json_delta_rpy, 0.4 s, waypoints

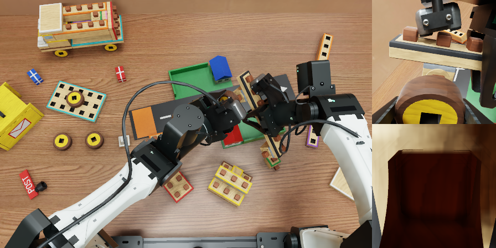R 307 -125 180, 23 63 -74, 67 -66 -35, 27. L 321 -65 234, 66 -68 -31, -74 -54 -40, 51. Camera 31 40 899, 34 -1 -94, -2 -100 0

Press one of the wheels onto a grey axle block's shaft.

{"right": {"grip": 0.00}, "left": {"position": {"x": -1.6, "y": -0.4, "z": 4.3}, "rotation": {"roll": -0.7, "pitch": -0.6, "yaw": -0.5}, "grip": 0.11}}
